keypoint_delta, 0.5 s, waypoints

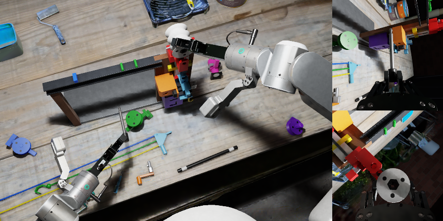R 47 618 426, -68 51 53, -68 -71 -19, 56. L -128 841 261, 49 30 82, 41 -91 9, 15. Camera 1067, 0 92 39, 100 0 0

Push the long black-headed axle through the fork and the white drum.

R500500500473471492528529508 L548478502499469502521445507
